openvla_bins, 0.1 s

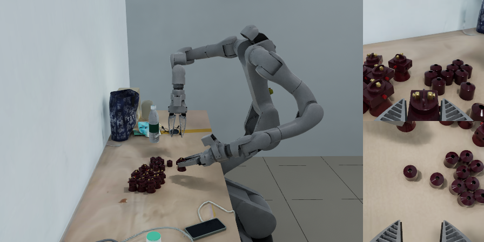R -25 73 1889, -3 100 1, -100 -3 3, 46. L 6 199 1700, -84 27 47, 39 -31 87, 39. Camera 853, 0 -94 -34

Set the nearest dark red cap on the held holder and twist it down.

131 138 118 136 113 120 96 128 128 128 128 128 128 42
